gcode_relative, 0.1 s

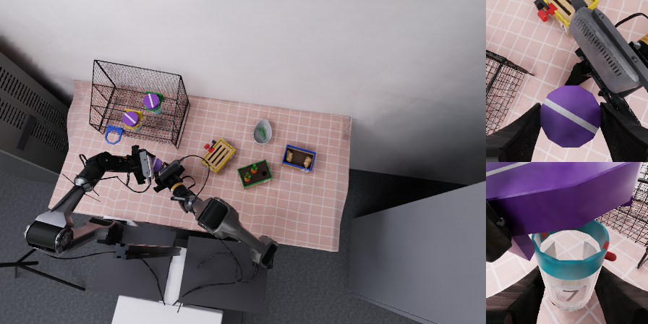R 267 163 61, 58 70 -41, 77 -64 0, 48. L 257 168 151, 29 -44 -85, -93 -35 -13, 59. Camera -6 -209 1212, 29 4 -96, 14 -99 1

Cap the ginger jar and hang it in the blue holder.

T1 G91 G1 X0.0 Y0.0 Z0.0 A0.0 B0.0 C0.0 S2.6
T2 G91 G1 X-0.2 Y-0.3 Z-2.2 A-0.2 B-0.2 C0.1 S17.5
